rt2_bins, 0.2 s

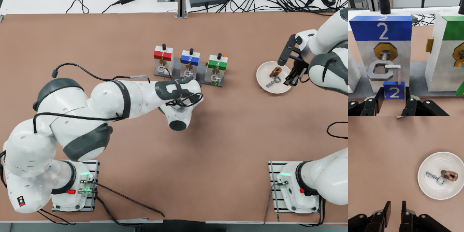R 370 -430 264, 0 -1 -100, 86 -51 1, 22. L 473 -32 80, 85 -18 -49, -22 -98 -1, 39. Camera -43 32 1043, 32 2 -95, 0 -100 -2

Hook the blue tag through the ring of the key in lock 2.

0 128 128 128 128 128 128 191 128 128 128 128 128 128 110
